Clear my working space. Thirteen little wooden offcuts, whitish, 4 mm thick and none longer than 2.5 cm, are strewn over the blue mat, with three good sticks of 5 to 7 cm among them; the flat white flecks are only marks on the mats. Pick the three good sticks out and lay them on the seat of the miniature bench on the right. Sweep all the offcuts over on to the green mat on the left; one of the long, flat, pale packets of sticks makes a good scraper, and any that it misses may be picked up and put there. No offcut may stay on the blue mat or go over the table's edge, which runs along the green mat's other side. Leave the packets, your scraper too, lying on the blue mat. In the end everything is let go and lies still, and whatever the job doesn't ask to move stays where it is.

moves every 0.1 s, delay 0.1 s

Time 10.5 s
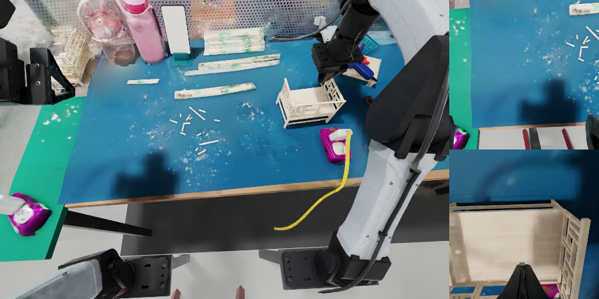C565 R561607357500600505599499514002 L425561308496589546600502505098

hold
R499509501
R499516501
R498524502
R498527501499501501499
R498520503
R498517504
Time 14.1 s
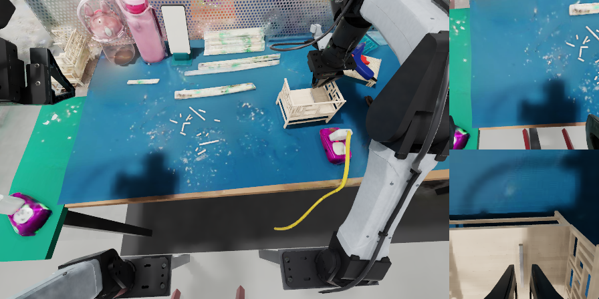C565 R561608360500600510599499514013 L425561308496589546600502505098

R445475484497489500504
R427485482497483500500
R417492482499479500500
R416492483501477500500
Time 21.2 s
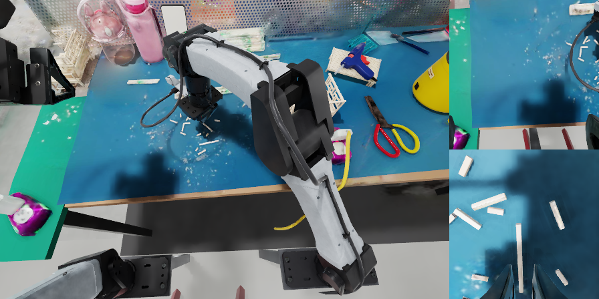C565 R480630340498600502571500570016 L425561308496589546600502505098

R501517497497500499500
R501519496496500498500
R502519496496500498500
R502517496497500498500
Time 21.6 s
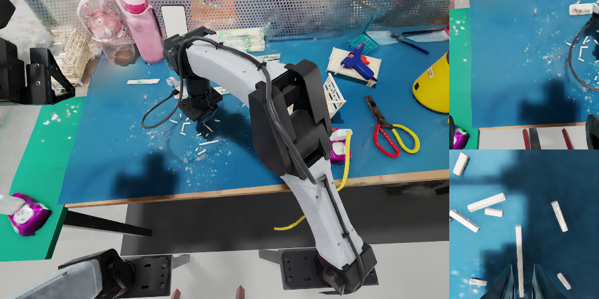C565 R481632340499600501571500570016 L425561308496589546600502505098

R501514497497500499500
R501511497
R500511497
R501511497
R501511497
R501511497
R501511497
R501510497
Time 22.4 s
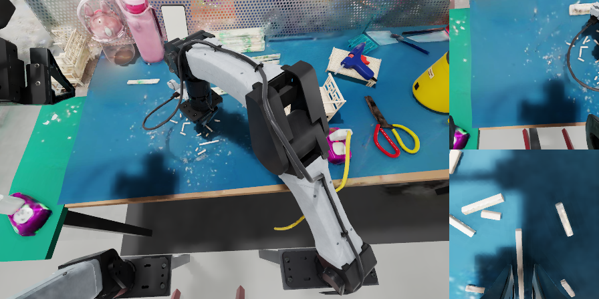C565 R481634340500600500571500570016 L425561308496589546600502505098

R501508498
R501506498
R501506498
R501506498499500499484
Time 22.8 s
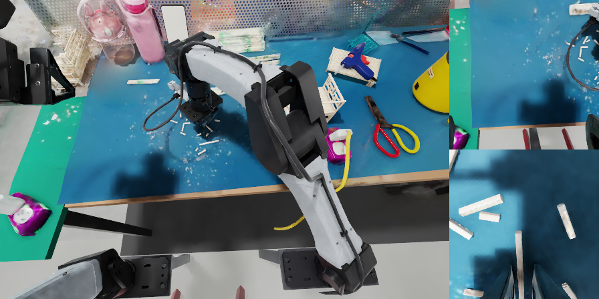C565 R481634340500600500571500570016 L425561308496589546600502505098

R501506498499500499484
R501506497498500500495
R501506497
R501506497
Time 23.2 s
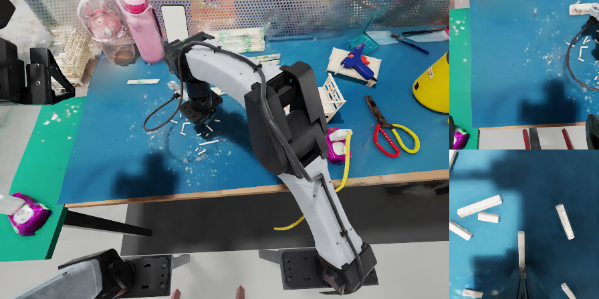C565 R481634340500600500571500570002 L425561308496589546600502505098

R501506497
R501506497
R501506497
R501506497
R501506497
R501506497
R501506497
R501506497
R501506497
R500498499500500501499
R499491500501500502499
R500481500
R502470500502500503499
R513454502503504503499
R524437504504508504499
R543425508506513505499
R559419513507519506499
R572425514507523505499
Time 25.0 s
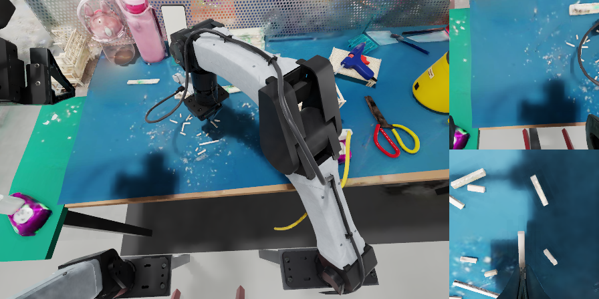C565 R490622341499600501578500563002 L425561308496589546600502505098

R575435513505525503499
R575448510503525502499
R575455508501525501499
R577461507500524500499
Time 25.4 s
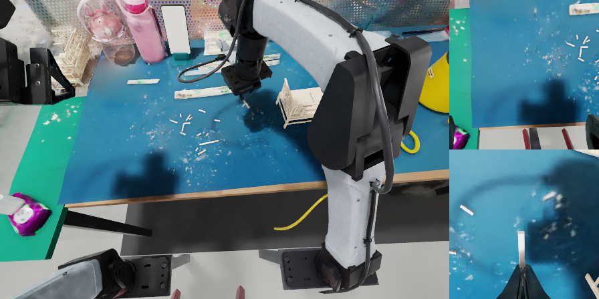C565 R511611346498600503590500543002 L425561308496589546600502505098

R579463506500523500499
R578466508501519500499
R577470509501515500499
R567482508501508500499
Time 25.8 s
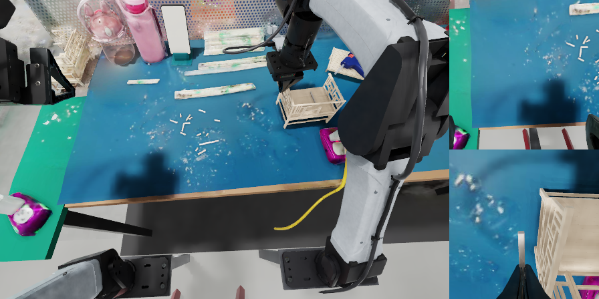C565 R540605351499600500599501516002 L425561308496589546600502505098

R558495506499502500499
R538508501497498500499
R523511501498496500499
R511502501500496500499
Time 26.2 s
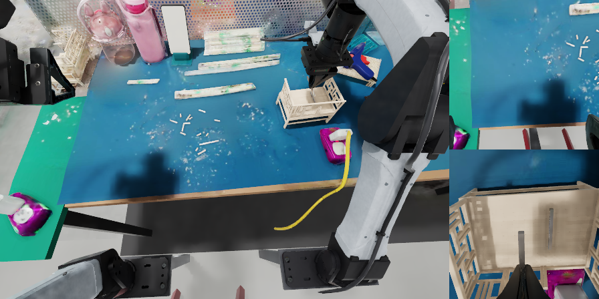C565 R556608352499600496599501511002 L425561308496589546600502505098

R505495501502497500499
R503492502503498500499
R502492502503498500499
R502492501503498500499
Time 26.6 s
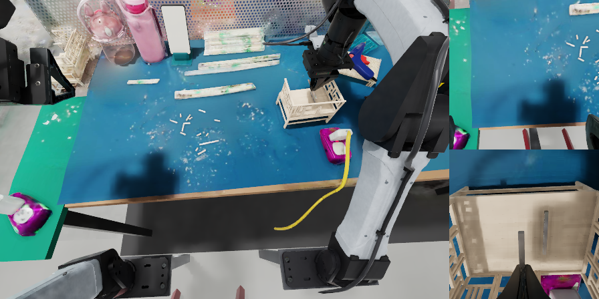C565 R556609353499600496599501513002 L425561308496589546600502505098

R502492500
R502492500
R502491501
R502490501
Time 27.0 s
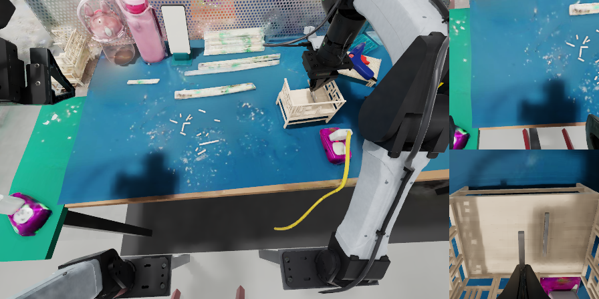C565 R556610353499600496599501514002 L425561308496589546600502505098

R502490501
R502491501
R502491501
R501493501
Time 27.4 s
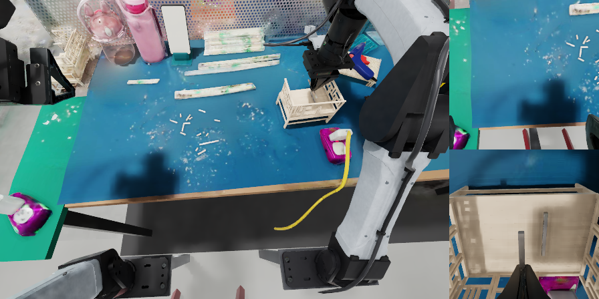C565 R556609353499600497599501515002 L425561308496589546600502505098

R500496501
hold
hold
hold
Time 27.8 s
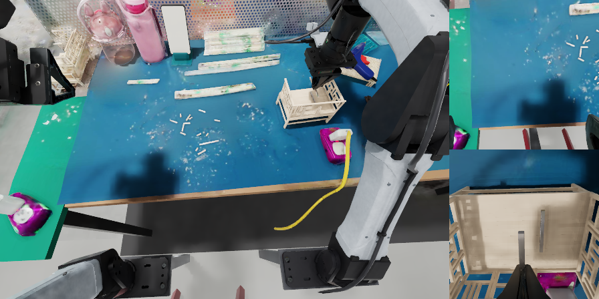C565 R556607353499600499599501514002 L425561308496589546600502505098

R500509502
R500518504
R500518503
R500522502500500499499
R500523502
R500523501
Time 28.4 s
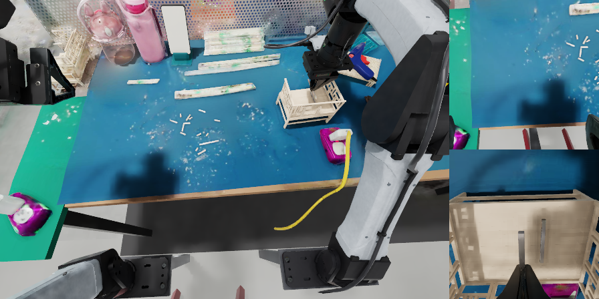C565 R556613353499600499599501514002 L425561308496589546600502505098

R500516502
R500513502
R500512501
R500513499
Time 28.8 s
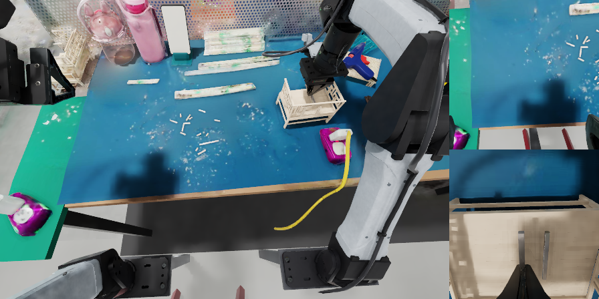C565 R556616354499600499599501514002 L425561308496589546600502505098

R500512499
R500512499
R500512499
R500509499500500499514
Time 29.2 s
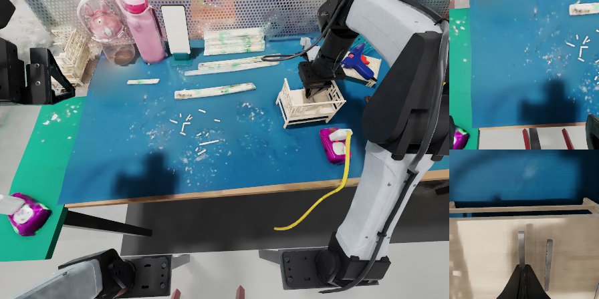C565 R556619354499600500599501514002 L425561308496589546600502505098

R500507499500500499511
R500505498499500499508
R500505497
R500505497
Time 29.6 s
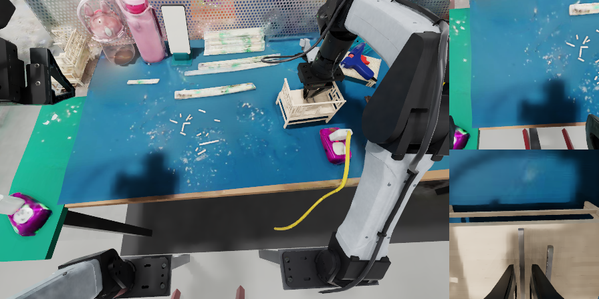C565 R556620354499600500599501514013 L425561308496589546600502505098

R500505497
R500504497
R499504497
R499502499
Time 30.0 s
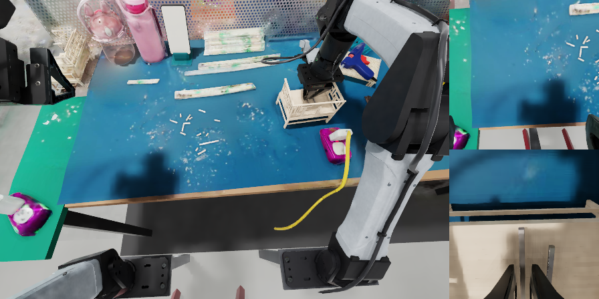C565 R556621354499600499599501514013 L425561308496589546600502505098

hold
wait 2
R500492500
R500484500
R500466500
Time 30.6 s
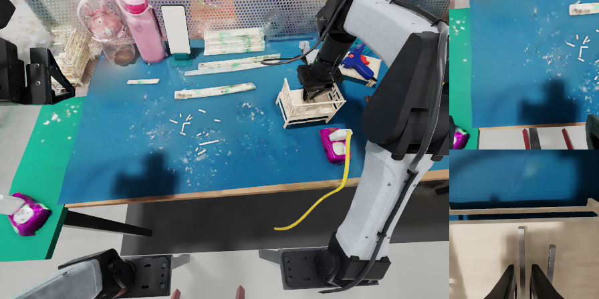C565 R556620353499600499599501514013 L425561308496589546600502505098

R499451500
R489449494500494500500
R479458484497488500500
R461478472494476500507
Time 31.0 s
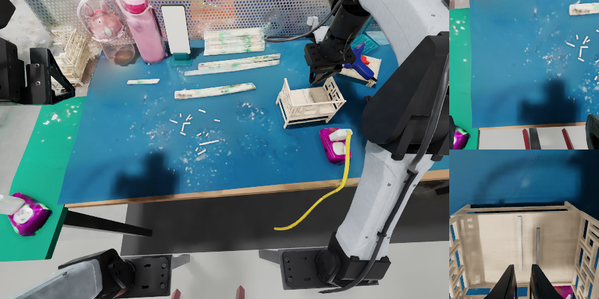C565 R555605356500600505599499517013 L425561308496589546600502505098

R447485469495467499507
R442489470499459500505
R444493473500456500500
R450498478502454500500
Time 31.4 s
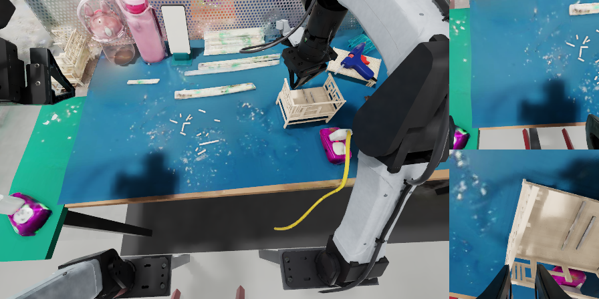C565 R537601346500600500586500551020 L425561308496589546600502505098

R452501484503454501500
R453505485503453501500
R452505486503452501500
R452508485503452501500
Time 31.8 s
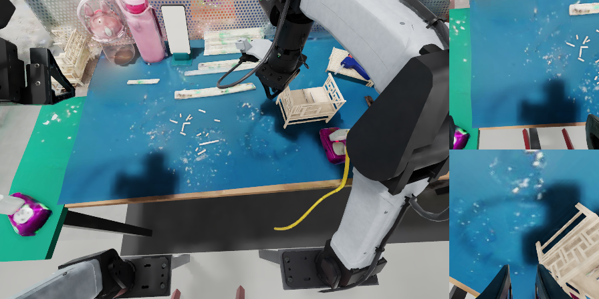C565 R521602339499600502554499584020 L425561308496589546600502505098

R451511485503452501500
R450517483503452501500
R448521483504452501500
R445530482504457502500
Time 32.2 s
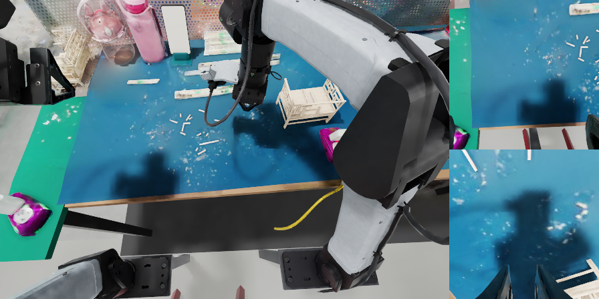C565 R506608333498600502509498600020 L425561308496589546600502505098

R442535483504461502500
R447540486503474502500
R454545490502485502500
R469547495500494501500
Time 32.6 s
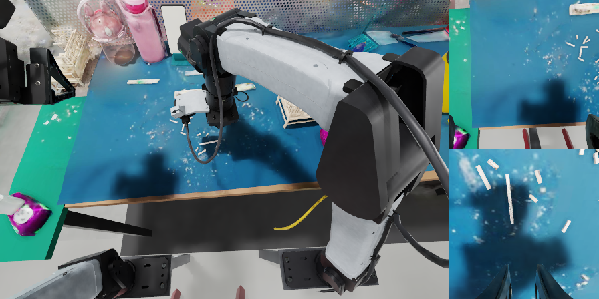C565 R490614326495600505479494598020 L425561308496589546600502505098

R481546498
R491533501
R494521502
R497515501
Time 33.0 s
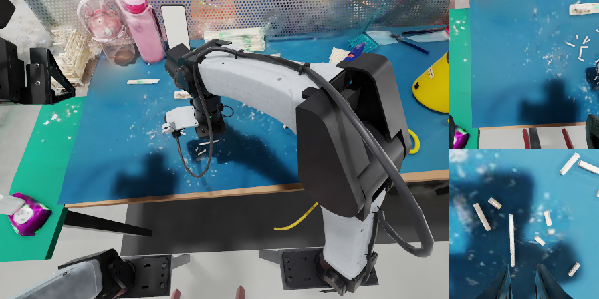C565 R484624326494600507475492596020 L425561308496589546600502505098

R499514499497501498500
R500514498497500498500
R500514497496500498500
R500512497497500498500
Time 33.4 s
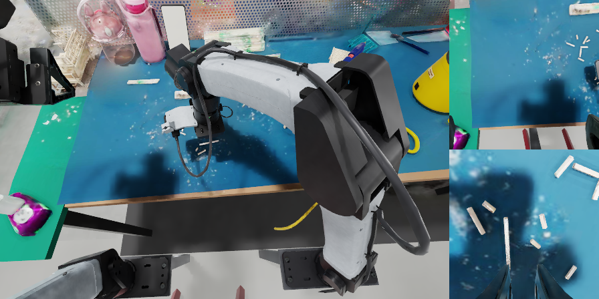C565 R484625326494600506475493597020 L425561308496589546600502505098

R500507498
hold
hold
R499498499
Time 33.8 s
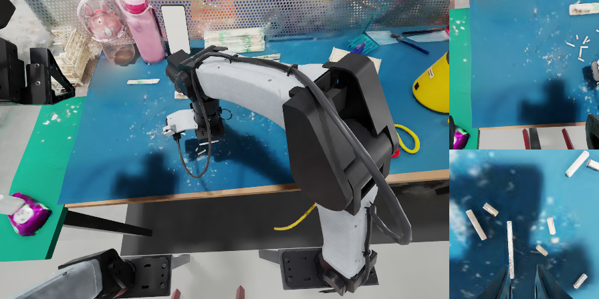C565 R484627325495600504475495597020 L425561308496589546600502505098

R499499500
R499499500
R499499500
R499499500
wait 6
R499503497499500500500
R499507495498500499500
R500511494497501498500
R502514494496501497500
R503514495496501497500
R503512496497501498500
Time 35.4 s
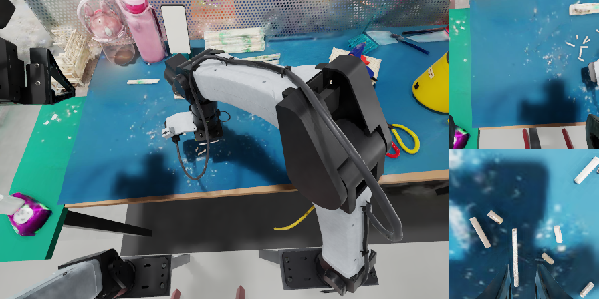C565 R484630324497600502475498597020 L425561308496589546600502505098

R502510497498501498500
R502509498
R503510498498500498500
R503510498
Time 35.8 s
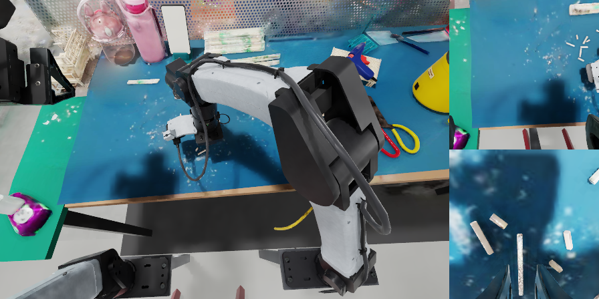C565 R484632323499600500475500597020 L425561308496589546600502505098

R503509498498500498500
R502507499
R502505499
R502503499
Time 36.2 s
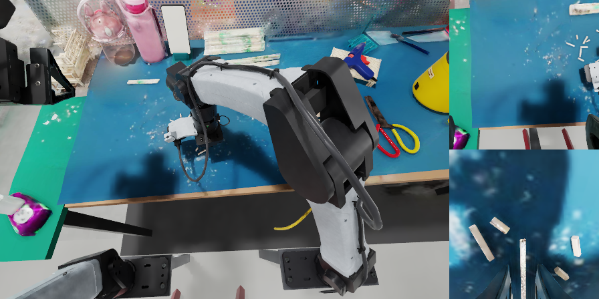C565 R485634323500600499475501597020 L425561308496589546600502505098

R502503499
R502503499
R502503499
R502503499
R502503499
R501503499
R501502499
R502502499
R502502499
R501502499
R501502499
R501502499
R501502499499500500480
R501502499499500500480
R502502498499500499493
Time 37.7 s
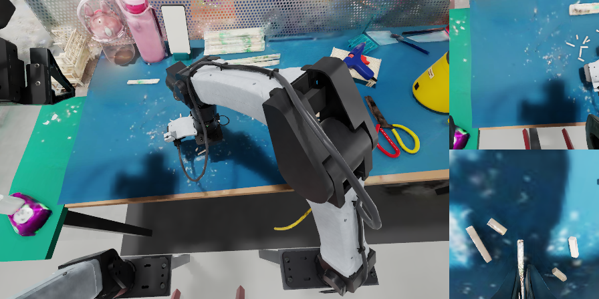C565 R484634323499600499475501597002 L425561308496589546600502505098

R502502498
R502502498
R502502498
R502502498
R502502498
R502502498
R502502498
R502502498
R502502498
R502502498
R502502498
R501495500501500501499
R500487501502500502499
R501476502502501502499
R503464502503502502499
R513448507503513503499
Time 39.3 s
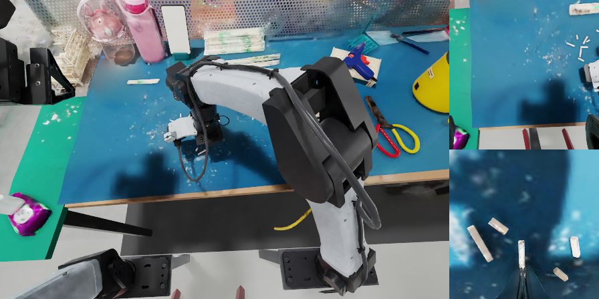C565 R485634322501600497476503597002 L425561308496589546600502505098

R521432514505523505499
R533424522507535506499
R542425525507543506499
R546435523506547505499
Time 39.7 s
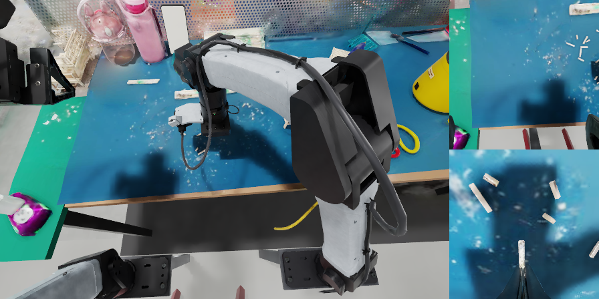C565 R494620327500600499502501600002 L425561308496589546600502505098

R546446519504549504499
R545453517503549503499
R545455518504550503499
R546455520505550503499
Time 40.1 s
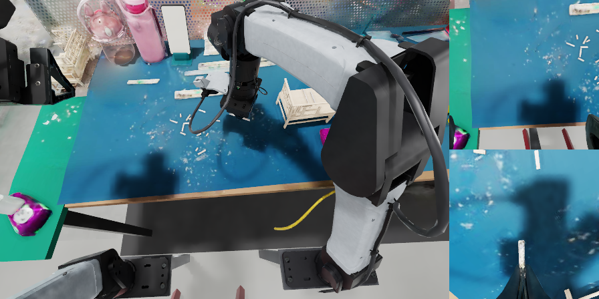C565 R509612334500600498548502587002 L425561308496589546600502505098

R547457520505550503499
R551460521505550503499
R553465522504550502499
R560474524503548501499
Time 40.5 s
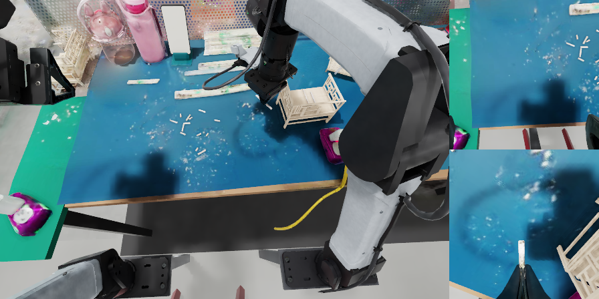C565 R525604341499600499584501553002 L425561308496589546600502505098

R564482527502546501499
R563496525500532500499
R559504524499519500499
R540508517500508500499
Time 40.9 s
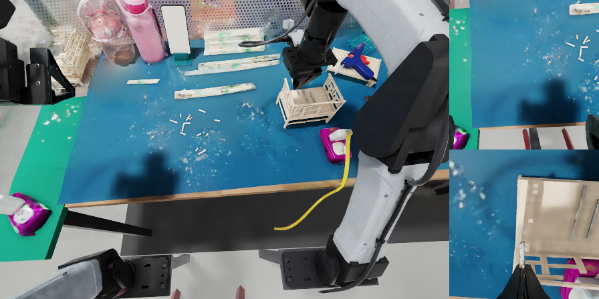C565 R546604349499600497599501517002 L425561308496589546600502505098

R524508512502503500499
R510501506504499500499
R503495506505498500499
R501491507506498500499
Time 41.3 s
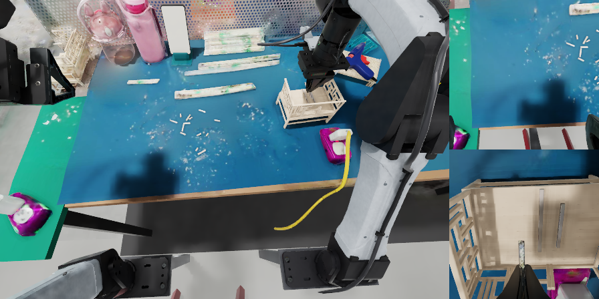C565 R552609350499600494599502513002 L425561308496589546600502505098

R501489507506499500499
R501488507506499500499
R501488507506499500499
R500489506506499500499
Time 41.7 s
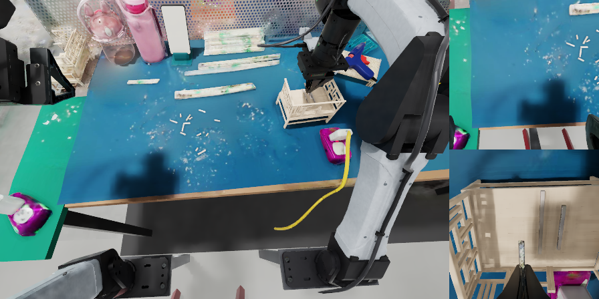C565 R552609351499600495599502514002 L425561308496589546600502505098

R501489505505499500499
R501489503504500500499
R500489501503500500499
R500490501
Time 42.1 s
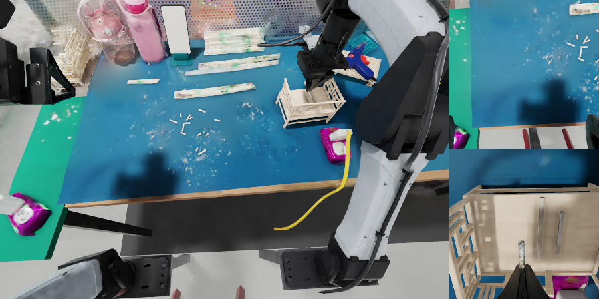C565 R552608352499600497599502515002 L425561308496589546600502505098

R500492501
R500496501
hold
hold
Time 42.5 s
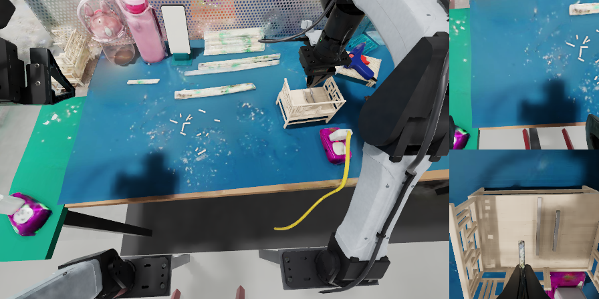C565 R552606352499600500599501515002 L425561308496589546600502505098

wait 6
R499509500
R498517500500500499499
R498525500
R499528500
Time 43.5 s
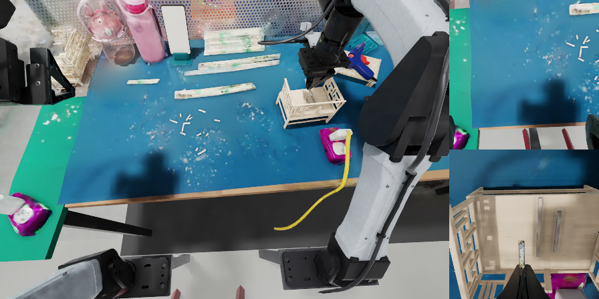C565 R552609352499600498599502515002 L425561308496589546600502505098

R500519504502500498499
R500514506504500498499
R500511506504500498499
R499513502
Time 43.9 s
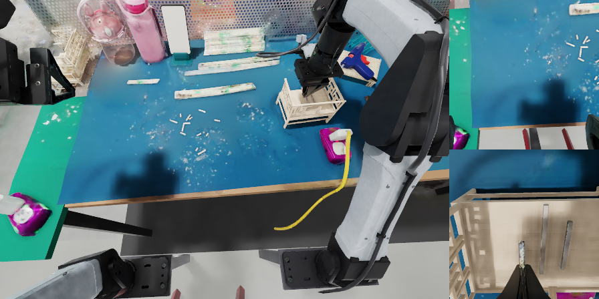C565 R552616352499600497599502515002 L425561308496589546600502505098

R499510502
R499508502
R499508502
R500509501
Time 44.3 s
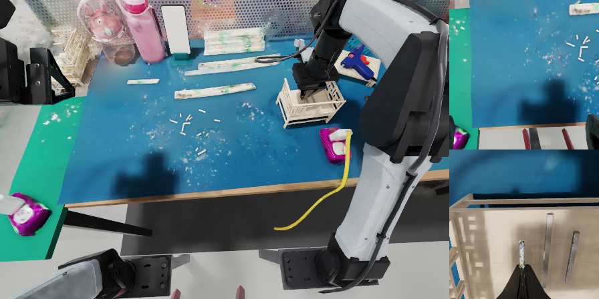C565 R552618352499600498599502515002 L425561308496589546600502505098

R500509500
R500508500
R500506500501500499514
R500504500501500499511
